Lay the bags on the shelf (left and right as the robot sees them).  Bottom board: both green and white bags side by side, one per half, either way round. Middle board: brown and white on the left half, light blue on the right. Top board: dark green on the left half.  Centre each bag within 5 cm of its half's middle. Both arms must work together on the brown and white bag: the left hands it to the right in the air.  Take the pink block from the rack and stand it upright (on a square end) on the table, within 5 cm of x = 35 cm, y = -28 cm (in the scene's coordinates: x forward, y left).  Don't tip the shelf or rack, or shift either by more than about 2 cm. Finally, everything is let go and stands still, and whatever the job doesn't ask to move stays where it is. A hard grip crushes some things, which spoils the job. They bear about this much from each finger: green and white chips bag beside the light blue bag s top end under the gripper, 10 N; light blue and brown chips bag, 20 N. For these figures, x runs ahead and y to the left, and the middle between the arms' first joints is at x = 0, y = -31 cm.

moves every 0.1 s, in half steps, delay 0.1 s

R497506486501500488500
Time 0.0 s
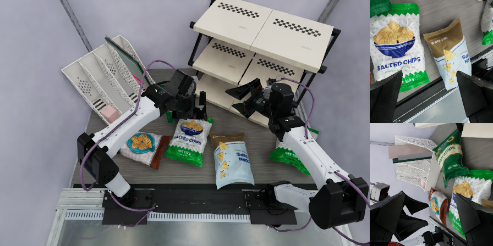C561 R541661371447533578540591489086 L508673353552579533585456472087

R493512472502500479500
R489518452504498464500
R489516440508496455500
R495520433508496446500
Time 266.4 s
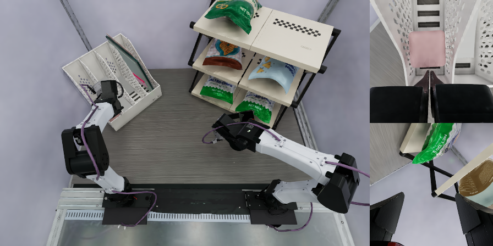C561 R565677348535564569476435572086 L405704382453573549571498571000

L498494496
L498496496
L500498496
hold
L501498497
L501496497
L501496497
L501496497
L499496498
L501496497
hold
L496498502
L493502504
L488502508
L486502512
L488502515
L485502519
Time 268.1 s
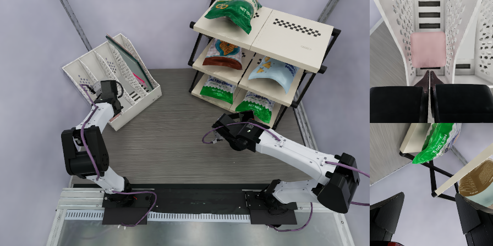C561 R565677348535564569476435572086 L405704382452572550570498571000

L484502522
L483502524
L484498526
L484496526
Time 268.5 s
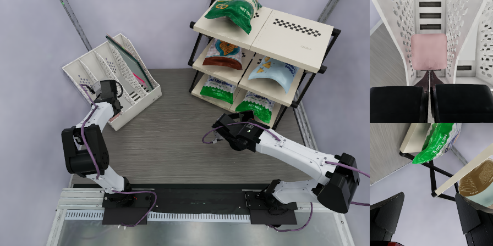C561 R565677348535564569476435572086 L404704383452573549570499572000

L484496526
L483498524
L487498523
L489500522
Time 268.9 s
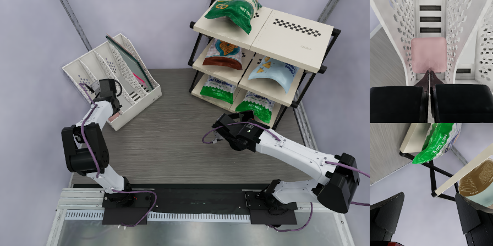C561 R565677348535564569476435572086 L403704384451572549569498572000

L495494516
L499490512
L502482508
L503474505
L503468505
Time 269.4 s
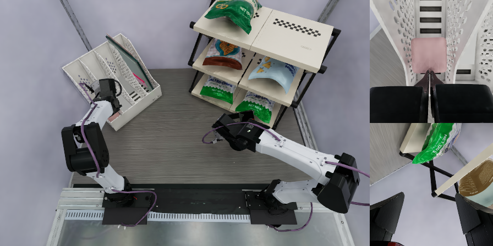C561 R565677348535564569476435572086 L403704384451573548569499572000

L501462506
L501466506
L501472506
L500478504
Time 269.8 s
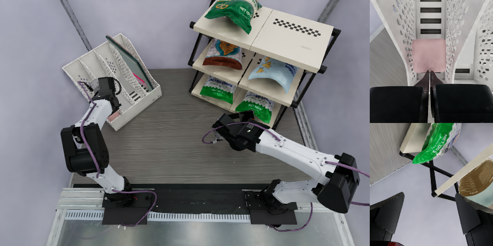C561 R565677348535564569476435572086 L403702384451573548569499572000

L498480505
L498480505
L499480507
L500480509
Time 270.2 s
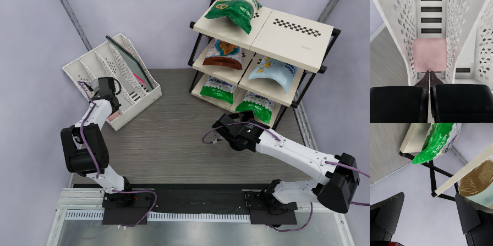C561 R565677348535564569476435572086 L403702384451573548569499572000

L500480509
L500480509
L500480509
L500480509
L501482506
L502490504
L502496499
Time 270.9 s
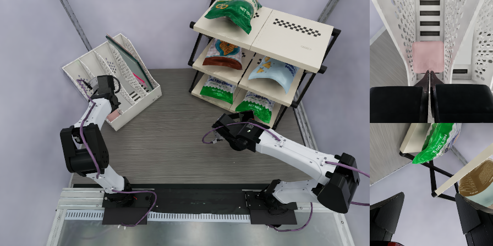C561 R565677348535564569476435572086 L403699385451572549570498572000

hold
hold
L504500503
L504498503
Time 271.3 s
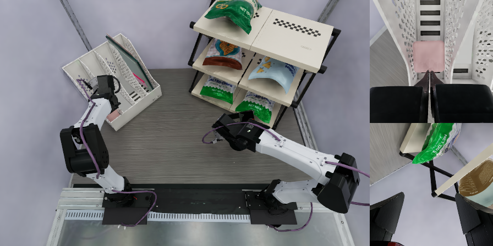C561 R565677348535564569476435572086 L403699385451572549570499571000

L504498503
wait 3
L502508499
L500514500
L499520498
L499526498
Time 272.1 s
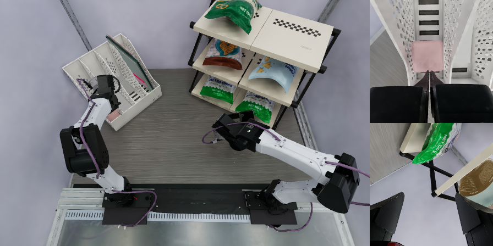C561 R565677348535564569476435572086 L403699385452573549571499571000

L499532498
L500538496
L499544494
L499544494
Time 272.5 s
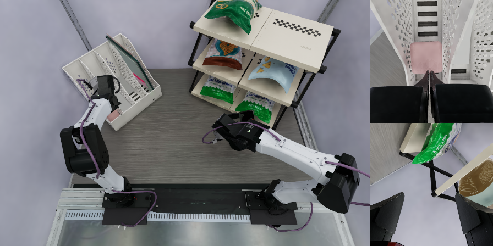C561 R565677348535564569476435572086 L403700385452572551571498571000

L499544494
L499542494
L495540496
L492540497
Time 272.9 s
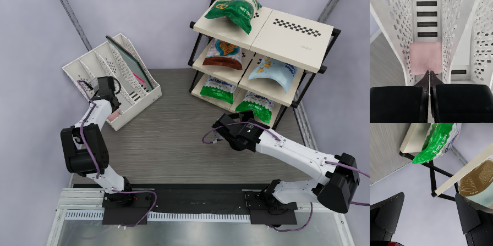C561 R565677348535564569476435572086 L403701386452571551571497570000

L490540498494500501500
L487540500493498499500
L485540501493498499500
L484538504493498499500
